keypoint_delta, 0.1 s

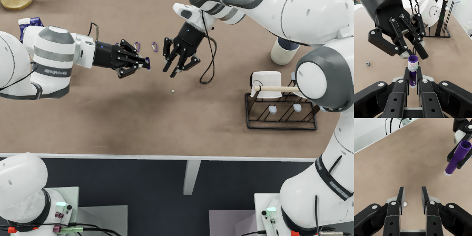R -14 899 562, -50 65 -58, -75 2 66, 29. L -91 866 570, 91 40 4, 5 0 -100, 12. Camera 998, 1 91 40, 100 -1 0

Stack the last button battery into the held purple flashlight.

R511530486495503506503502501 L500500500499500512500500488
